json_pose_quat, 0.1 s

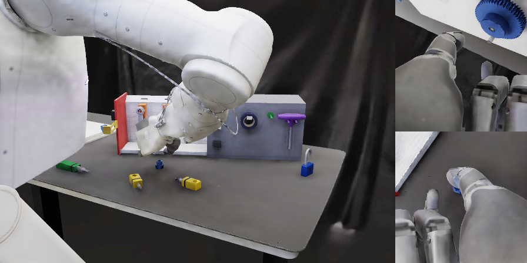R 370 -138 49, 79 33 -52, 37 -93 -2, 24, tips -43 -83 196, -39 -112 194, -23 -77 97, -3 -80 91, 15 -86 82. L 541 435 65, 31 -55 -78, 87 48 0, 41, tips -46 74 199, -44 123 199, -20 77 100, 0 78 93, 19 82 85. Camera -416 -695 397, 84 46 -29, 48 -87 0
{"right": {"position": [0.370, -0.138, 0.049], "rotation": [0.099, -0.856, -0.161, -0.480], "gripper": 0.024, "thumb": [-0.043, -0.083, 0.196], "index": [-0.039, -0.112, 0.194], "middle": [-0.023, -0.077, 0.097], "ring": [-0.003, -0.080, 0.091], "little": [0.015, -0.086, 0.082]}, "left": {"position": [0.541, 0.435, 0.065], "rotation": [0.287, 0.479, 0.812, -0.167], "gripper": 0.041, "thumb": [-0.046, 0.074, 0.199], "index": [-0.044, 0.123, 0.199], "middle": [-0.020, 0.077, 0.100], "ring": [0.000, 0.078, 0.093], "little": [0.019, 0.082, 0.085]}}

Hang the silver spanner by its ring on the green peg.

{"right": {"position": [0.399, -0.087, 0.058], "rotation": [0.093, -0.822, -0.174, -0.534], "gripper": 0.027, "thumb": [-0.042, -0.084, 0.195], "index": [-0.039, -0.111, 0.194], "middle": [-0.023, -0.077, 0.098], "little": [0.015, -0.087, 0.082]}, "left": {"rotation": [0.286, 0.480, 0.812, -0.166], "gripper": 0.044}}
